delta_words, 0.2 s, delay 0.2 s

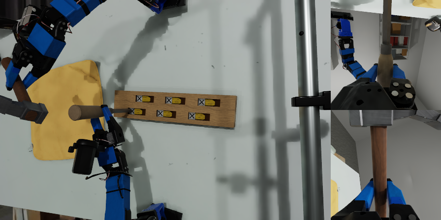R -470 347 49, -62 -5 -78, -23 -95 23, 16. L -393 521 -15, -30 1 95, -95 4 -30, 29. Camera 699, -38 93 -1, 93 38 0

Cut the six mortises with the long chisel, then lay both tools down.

R right 2 down 67 near 7 tipaway 11 cw 1 tipleft 13 close 16 L near 1 tipaway 0 close 29
